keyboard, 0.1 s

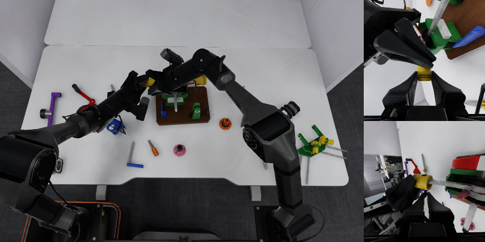R -87 694 398, -74 68 -4, 67 74 4, 6. L -118 692 430, 50 38 78, -27 92 -27, 32. Camera 849, 1 92 39, 100 -2 0

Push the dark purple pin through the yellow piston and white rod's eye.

R> w1 x6 L> x32
